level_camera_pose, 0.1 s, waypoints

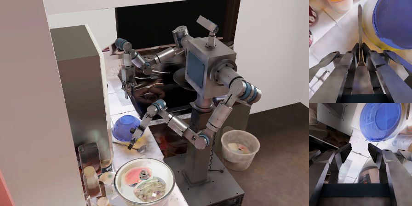R -169 1080 1669, -1 100 0, -71 0 -71, 48. L -149 1247 1345, -39 91 18, 42 0 91, 9. Camera 1291, 0 56 83, 100 0 0
R458770667499600500429500429048 L463812586461591518542500591009

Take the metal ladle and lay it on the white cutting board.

R458770667500600500428500430050 L463813586462591518542500591000
